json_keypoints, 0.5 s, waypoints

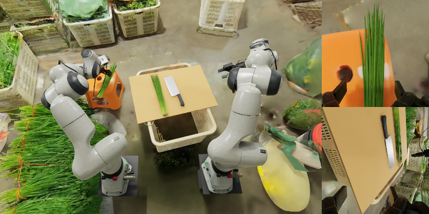R 620 -407 130, 7 82 -57, 6 57 82, 76. L 726 468 4, 26 -5 -96, -26 -97 -1, 84. Camera -197 45 1205, 46 -1 -89, -2 -100 0
{"right": {"points": [611.2, -505.0, 197.7, 617.4, -433.7, 90.1, 622.9, -379.6, 168.9]}, "left": {"points": [695.4, 474.0, 119.3, 713.2, 417.3, 2.8, 739.7, 517.8, 4.3]}}

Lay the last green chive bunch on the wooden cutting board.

{"right": {"points": [611.3, -505.0, 197.7, 617.5, -433.7, 90.1, 623.1, -379.6, 168.8]}, "left": {"points": [701.7, 472.5, 56.7, 718.8, 414.0, -59.0, 745.9, 514.4, -59.0]}}
